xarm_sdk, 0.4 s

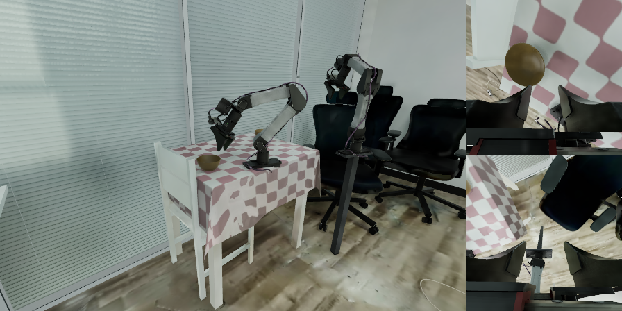R 272 -353 309, 47 0 -88, 1 -100 1, 87. L 65 511 98, 22 51 -84, 70 -67 -22, 61. Camera -967 801 434, 89 -31 -33, -32 -95 1
right.set_servo_cartesian([272.4, -352.7, 309.4, 179.5, -27.8, 0.7])
right.set_gripper_position(850)
left.set_servo_cartesian([64.7, 510.7, 97.5, -164.9, -30.1, 38.6])
left.set_gripper_position(596)

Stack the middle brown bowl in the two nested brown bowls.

right.set_servo_cartesian([272.4, -352.7, 309.5, 179.5, -27.8, 0.7])
left.set_servo_cartesian([71.6, 530.2, 76.8, -164.2, -30.6, 38.2])
left.set_gripper_position(352)
